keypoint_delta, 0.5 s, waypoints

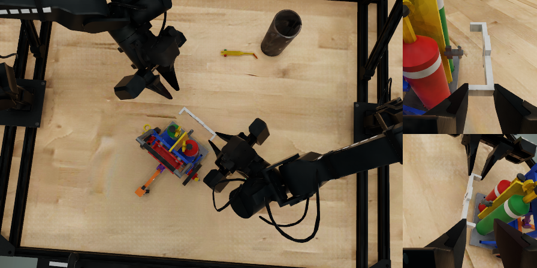R -66 608 171, 51 62 -60, -50 -35 -79, 24. L 34 681 71, -65 50 57, 66 0 75, 21. Camera 756, 0 99 12, 100 0 0

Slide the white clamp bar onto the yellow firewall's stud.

R500500500498498496502502504 L492501491485499484513499515
